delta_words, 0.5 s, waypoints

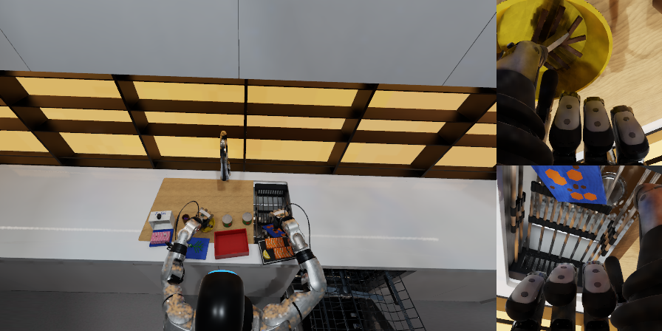R 147 846 455, -17 99 -4, 16 -1 -99, 52, tips -10 -63 143, -9 -130 145, 3 -82 91, 19 -84 92, 32 -91 84. L -187 929 497, -1 100 -4, 31 4 95, 15, tips -1 88 136, -1 118 138, 6 89 85, 19 95 84, 32 100 78. Camera 963, 2 71 71, 100 -3 0

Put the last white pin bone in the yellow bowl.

R tipaway 0 open 2t500499500i500501500l500500500 L left 3 up 52 near 1 tipaway 0 open 4t500500500i500500500r500500500
